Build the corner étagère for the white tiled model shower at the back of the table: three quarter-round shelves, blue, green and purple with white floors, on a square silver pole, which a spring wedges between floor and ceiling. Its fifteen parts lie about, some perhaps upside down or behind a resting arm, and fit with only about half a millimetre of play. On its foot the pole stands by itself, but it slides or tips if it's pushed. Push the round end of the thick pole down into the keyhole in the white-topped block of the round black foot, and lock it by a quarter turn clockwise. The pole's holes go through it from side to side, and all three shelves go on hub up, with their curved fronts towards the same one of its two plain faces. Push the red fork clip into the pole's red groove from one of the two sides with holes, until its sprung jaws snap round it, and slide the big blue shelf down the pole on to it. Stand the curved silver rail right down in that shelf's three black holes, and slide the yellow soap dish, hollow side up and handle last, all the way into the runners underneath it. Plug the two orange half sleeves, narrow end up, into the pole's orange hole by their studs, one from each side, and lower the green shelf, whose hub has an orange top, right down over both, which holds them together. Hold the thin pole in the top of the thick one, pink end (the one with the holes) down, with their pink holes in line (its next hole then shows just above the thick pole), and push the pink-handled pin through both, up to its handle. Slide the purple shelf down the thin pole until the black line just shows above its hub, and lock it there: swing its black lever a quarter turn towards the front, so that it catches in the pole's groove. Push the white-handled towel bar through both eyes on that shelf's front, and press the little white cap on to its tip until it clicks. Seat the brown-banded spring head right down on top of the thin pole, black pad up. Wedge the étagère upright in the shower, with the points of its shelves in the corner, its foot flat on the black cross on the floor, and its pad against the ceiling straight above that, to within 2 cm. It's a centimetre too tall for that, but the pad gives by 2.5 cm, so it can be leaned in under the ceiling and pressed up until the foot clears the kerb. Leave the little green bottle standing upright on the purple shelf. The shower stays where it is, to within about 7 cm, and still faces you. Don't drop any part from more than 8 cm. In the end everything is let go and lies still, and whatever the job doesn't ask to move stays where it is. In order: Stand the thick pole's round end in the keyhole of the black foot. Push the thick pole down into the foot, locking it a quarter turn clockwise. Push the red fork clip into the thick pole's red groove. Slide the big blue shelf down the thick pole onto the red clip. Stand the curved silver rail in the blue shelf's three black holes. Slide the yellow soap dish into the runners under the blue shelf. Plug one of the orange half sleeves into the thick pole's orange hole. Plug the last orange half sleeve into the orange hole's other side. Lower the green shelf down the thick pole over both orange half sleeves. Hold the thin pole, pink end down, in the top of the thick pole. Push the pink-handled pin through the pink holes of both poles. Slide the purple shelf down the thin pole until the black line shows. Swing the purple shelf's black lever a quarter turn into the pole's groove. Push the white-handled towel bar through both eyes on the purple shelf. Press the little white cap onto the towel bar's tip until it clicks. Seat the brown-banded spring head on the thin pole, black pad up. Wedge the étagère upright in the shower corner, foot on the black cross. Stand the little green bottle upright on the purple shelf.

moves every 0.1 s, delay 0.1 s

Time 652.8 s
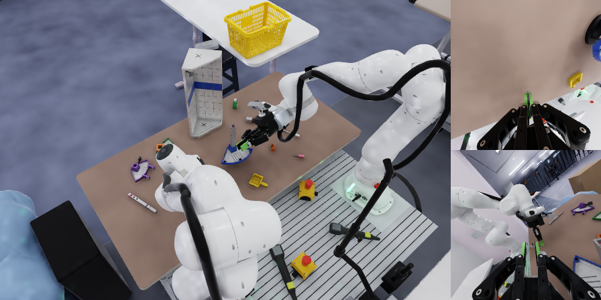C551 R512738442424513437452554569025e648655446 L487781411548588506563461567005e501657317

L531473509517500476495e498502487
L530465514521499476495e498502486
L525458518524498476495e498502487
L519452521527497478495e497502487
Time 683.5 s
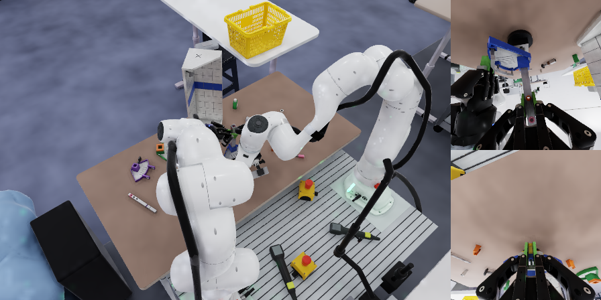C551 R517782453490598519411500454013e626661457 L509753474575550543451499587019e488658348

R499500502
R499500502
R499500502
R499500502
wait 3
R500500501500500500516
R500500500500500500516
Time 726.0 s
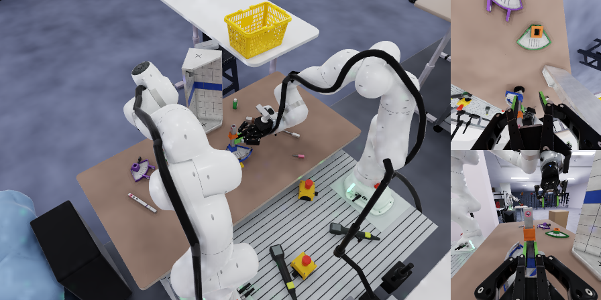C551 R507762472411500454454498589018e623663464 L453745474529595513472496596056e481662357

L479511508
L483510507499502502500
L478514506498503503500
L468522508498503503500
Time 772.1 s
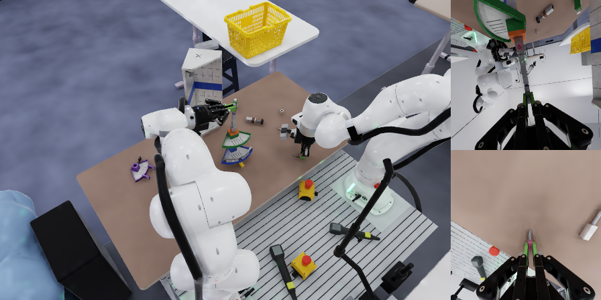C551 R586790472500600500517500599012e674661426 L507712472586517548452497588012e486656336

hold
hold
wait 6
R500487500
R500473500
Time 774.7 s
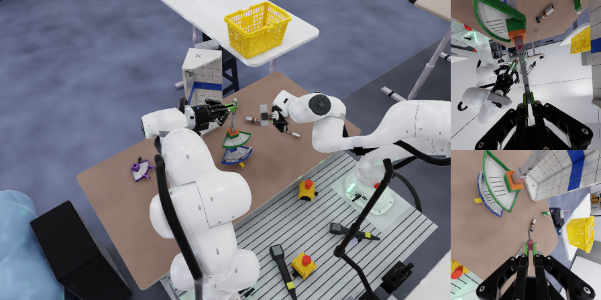C551 R542739483466571561482431570012e673672404 L507712472586517548452497588012e486656336

R473504503511497502490
R470504499513495501490
R474506498511496501490
R479503499509497501490
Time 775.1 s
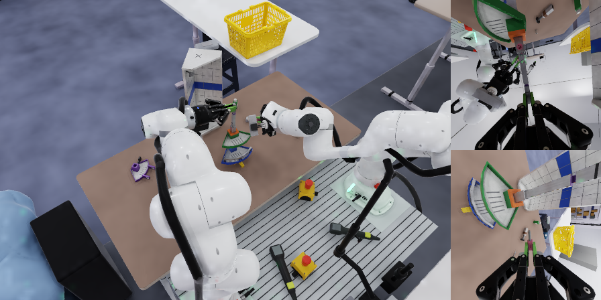C551 R532742484462561570479421557012e662675398 L507712472586517548452497588012e486656336

R481500495509497501490
R481504493510497501490e482519479
R485503496508498501490
R488501496504498501490
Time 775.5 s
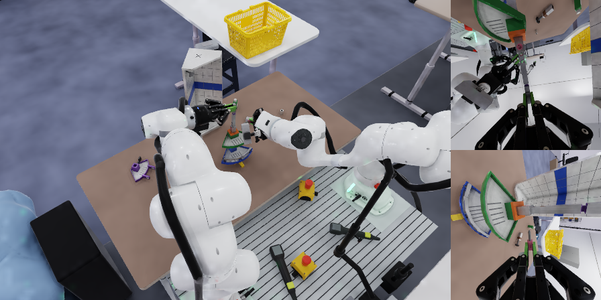C551 R525742482459551576477414545012e655680392 L507712472586517548452497588012e486656336

R490500494
R491500494
R492501495501500501490
R491501495
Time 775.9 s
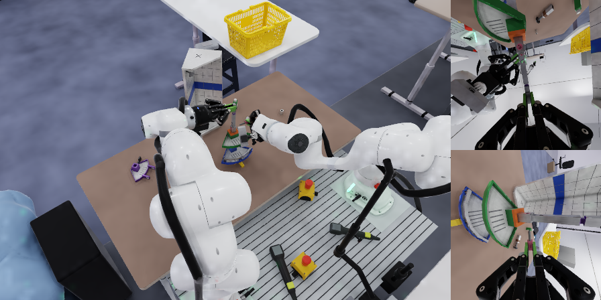C551 R522742481458550576477413545012e653682390 L507712472586517548452497588012e486656336

R492500495
R493500496501499500490
R496500497
R498501498
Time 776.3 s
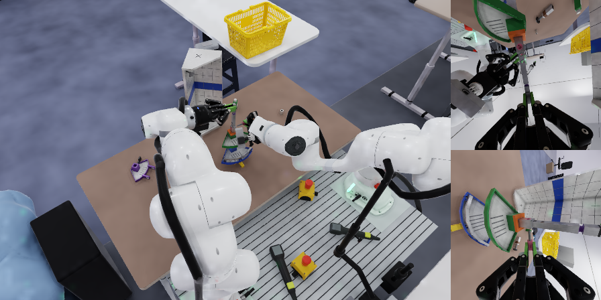C551 R520742480458549576477413543012e651683389 L507712472586517548452497588012e486656336

hold
R499500498
hold
hold
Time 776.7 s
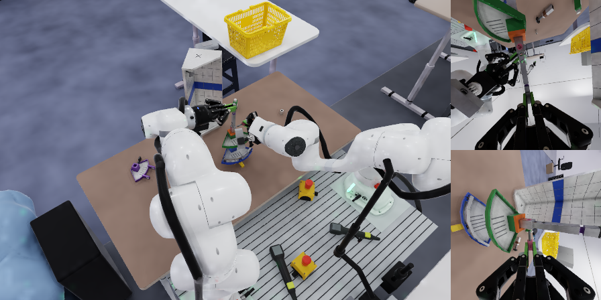C551 R520742479458549576477413543012e651683389 L507712472586517548452497588012e486656336

hold
R498500499
R496500498
R494500497
R494500498
R495500498
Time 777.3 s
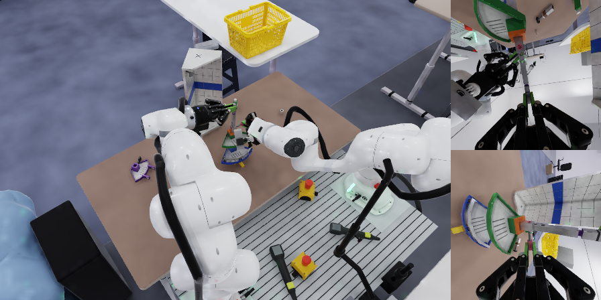C551 R518742479457548576477412543012e650683389 L507712472586517548452497588012e486656336

R496500498
R496501498
R495501497
R496501497
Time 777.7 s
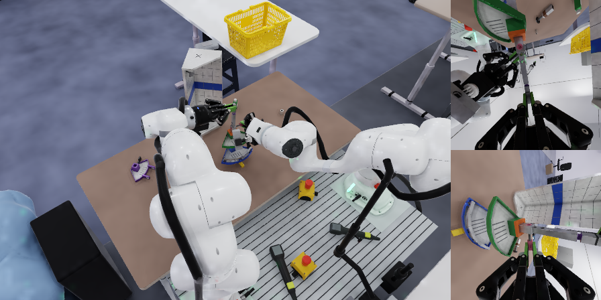C551 R517742478457548576477412543012e649683389 L507712472586517548452497588012e486656336

R497500498
R498500499
hold
hold
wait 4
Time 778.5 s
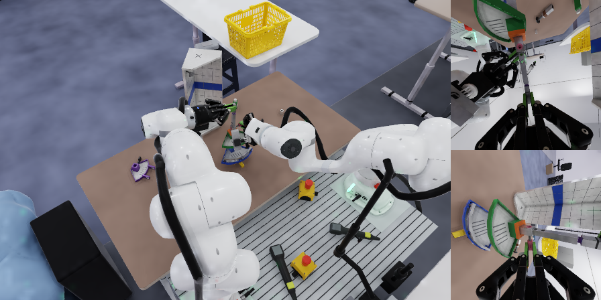C551 R516742478457549576477413543012e648683389 L507712472586517548452497588012e486656336

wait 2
R497500498
R494500496
R494500496
R495500497
R495500497
R496500497
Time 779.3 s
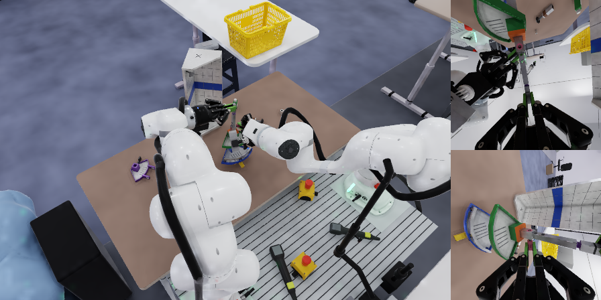C551 R514742476457549576477413543012e647683389 L507712472586517548452497588012e486656336

R495500497
R496500497
R496500498
R498500498
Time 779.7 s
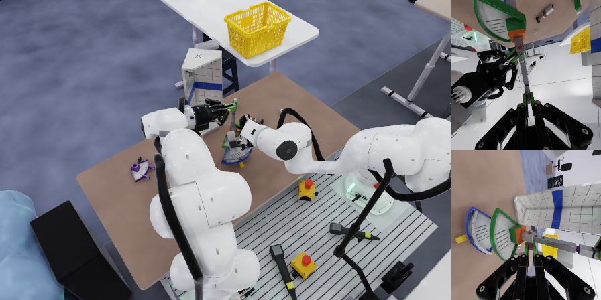C551 R512742476458549576477413543012e646683389 L507712472586517548452497588012e486656336

hold
hold
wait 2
R500500499500500500514 L500500500500500500516
R500500500500500500510 L500500500500500500516
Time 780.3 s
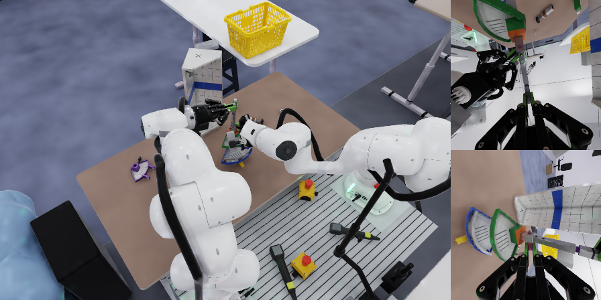C551 R512742476458549576477413543012e646683389 L507712472586517548452497588012e486656336

R500500500500500500510 L500500500500500500516
R502501502 L499498500500500500507
R503501503 L499497500
R502501503 L499498499
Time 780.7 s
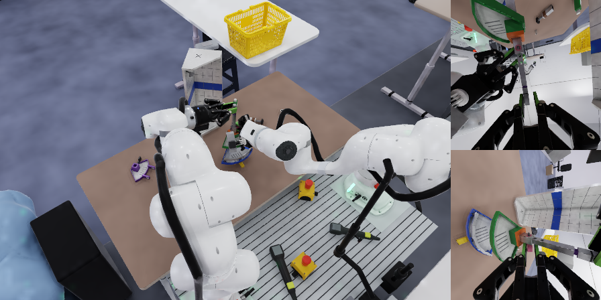C551 R512742475457549576477413543022e646683389 L507713472586518548452497588028e486656336

R502501503
R502501503
R502501503
R502501503
R502501502
hold
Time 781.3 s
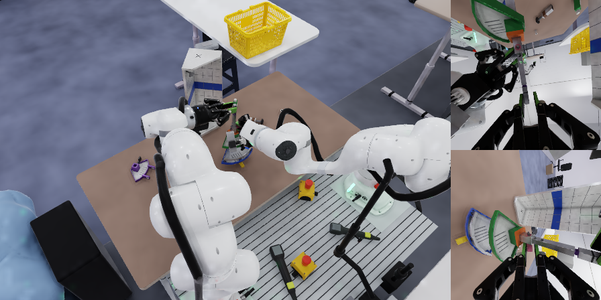C551 R512742476458549576477413543022e646683389 L507712472586518548452497588028e486656336

hold
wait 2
R505496493 L492498495
R508491485 L484497491
R512488480 L479496488
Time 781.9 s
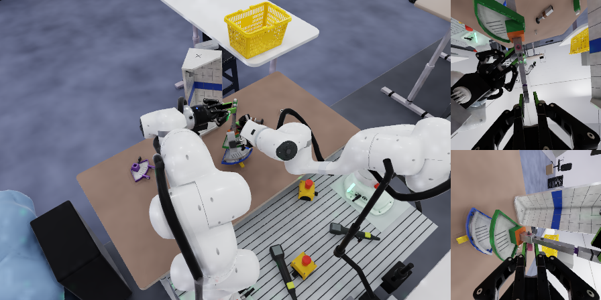C551 R513741473457549576477413543022e648683390 L504712470586518548452497588028e486656335

R512488482 L481496488
R509490489494498503500 L484498491500499508500
R506492493487495506500 L485500492499498516500
R506494497483493507500 L485499493498498520500
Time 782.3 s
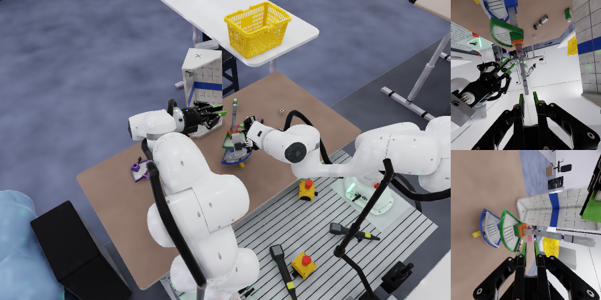C551 R517736467451555568480417553022e658678395 L495711466582531549452490587028e486656329

R506494498483493506500 L485502493498499519500
R505492499484493506500 L481507494498499519500
R505491500484494505500 L482507493498500519500
R505491503483494505500 L481507492498500519500
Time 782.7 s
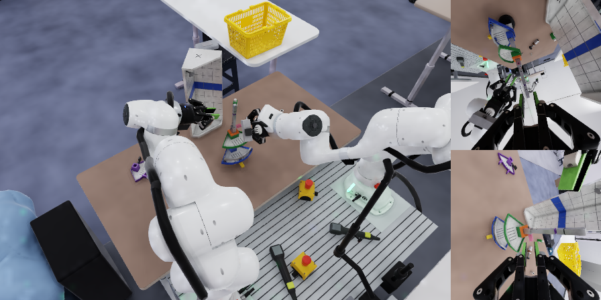C551 R518733467442563551482429568022e665669407 L489713463571551548455480587028e488656323

R505490503483494505500 L480509492499500519500
R505491505483494504500 L479512493499500519500
R505491505483494503500 L479513492498501519500
R504489506482494503500 L477514492498501519500
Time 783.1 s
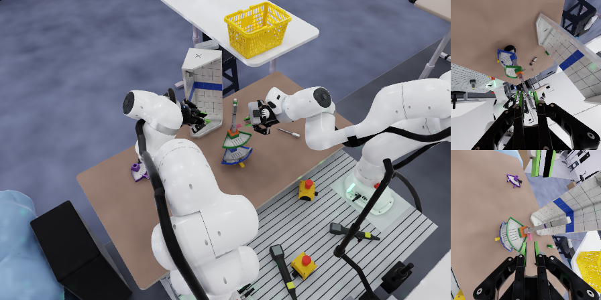C551 R520729469434570529480447582022e671661424 L479717459554570546464470588028e490656319

R504488507482494503500 L477515492498501518500
R504489507482494502500 L477518491498501518500
R503488507482494502500 L477519491498502519500
R503487508482494501500 L475520491498502519500
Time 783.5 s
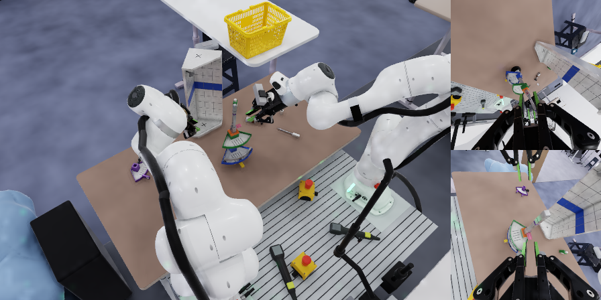C551 R522725472430572505476469592022e676658441 L469725455534584543475464590028e492656317

R503488509482494501500 L476521491498502519500
R502488508482494501500 L475524492497502518500
R502488508482494500500 L476524492497502518500
R500492505489496500500 L485514496499501511500
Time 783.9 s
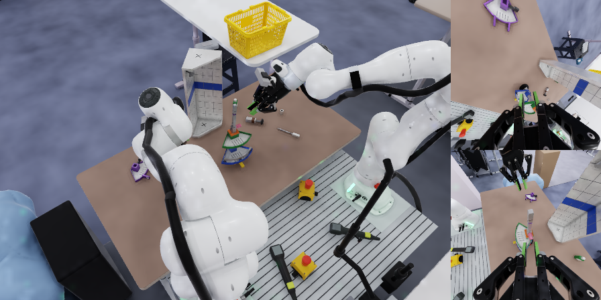C551 R524721476431570481469495595022e677658451 L458734451511592538489463592028e495656317

R499492505490496500500 L485515496499501511500
R501493504487496499500 L480520494498503514500
R501492507489496499500 L484518495498501512500
R501490508490496499500 L486519497498501511500
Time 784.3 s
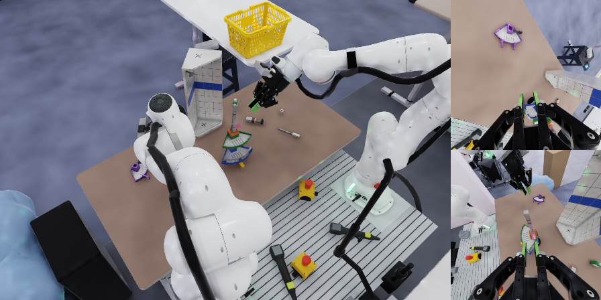C551 R525719480433566466464510593022e675657456 L451742448497593536497464593028e496656317

R500493502487496498500 L480521495497503514500
R500493506489497499500 L482520496498501511500
R500492508489496499500 L484520497499501511500
R500493501487495498500 L482521496498503515500
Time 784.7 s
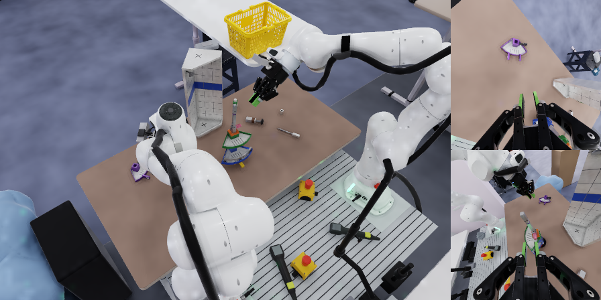C551 R525717480437561453460526588022e671657459 L444749446482593533506468595028e498656320

R500494505489496498500 L484521497498501512500
R500494506490496498500 L485522498498501511500
R501494500488495497500 L480522497497502514500
R500495504490496497500 L485521498498501512500
